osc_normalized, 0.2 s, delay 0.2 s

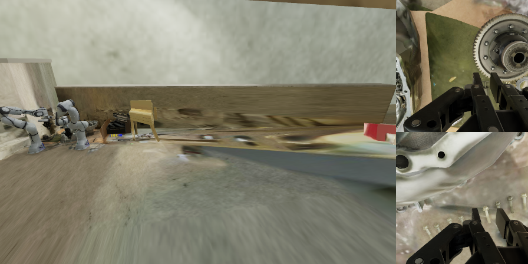R 161 -66 95, -16 -8 -98, -31 -94 13, 27. L 331 283 214, 0 0 -100, -1 100 0, 17. Camera -2819 -1555 1229, 92 -17 -36, -19 -98 0

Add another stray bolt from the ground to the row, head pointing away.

[0.098, -0.294, 0.097, -0.037, -0.003, -0.181, 0.39, 0.000, 0.000, 0.000, 0.000, 0.000, 0.000, 0.61]
